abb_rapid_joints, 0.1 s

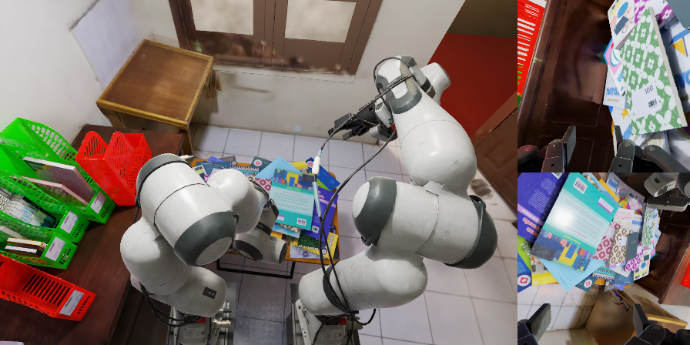R joints 13 -6 -34 -116 33 96 134, 494 -255 403, 3 62 -79, -30 76 58, 89. L joints -19 3 -33 -169 60 109 -101, 245 224 130, 38 83 -41, 12 -49 -86, 45. Camera -151 20 1129, 56 0 -83, 1 -100 1
T_ROB_R: MoveAbsJ [12.7,-6.4,-34.2,-115.8,33.0,96.3,134.2], vmax, fine, tool0;
T_ROB_R: g_MoveTo 88.7;
T_ROB_L: MoveAbsJ [-19.0,2.6,-33.0,-168.6,59.9,108.9,-100.9], vmax, fine, tool0;
T_ROB_L: g_MoveTo 45.4;

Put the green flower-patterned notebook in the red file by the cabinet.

T_ROB_R: g_MoveTo 89.2;
T_ROB_L: MoveAbsJ [-22.1,12.1,-34.2,-165.4,62.4,104.2,-106.3], vmax, fine, tool0;
T_ROB_L: g_MoveTo 45.5;
